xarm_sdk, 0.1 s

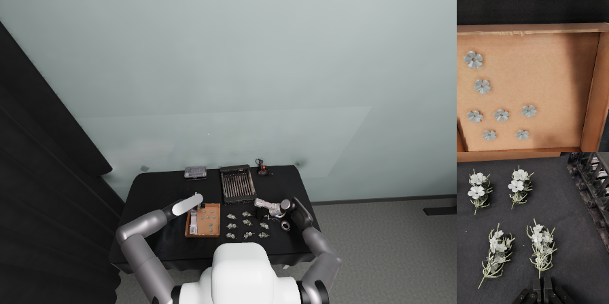R 469 -139 15, 14 73 -67, 98 -19 -1, 3. L 513 211 64, 26 -1 -97, 3 100 0, 18. Camera -63 29 1277, 65 -1 -76, -3 -100 -1
right.set_servo_cartesian([469.3, -138.5, 14.9, -179.5, -47.9, 78.9])
right.set_gripper_position(39)
left.set_servo_cartesian([513.4, 210.6, 63.6, -180.0, 14.8, 178.5])
left.set_gripper_position(223)

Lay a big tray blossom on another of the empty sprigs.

right.set_servo_cartesian([469.3, -138.5, 14.9, -179.4, -47.8, 78.8])
right.set_gripper_position(0)
left.set_servo_cartesian([514.2, 203.5, 72.6, -179.9, 15.3, 178.4])
left.set_gripper_position(139)
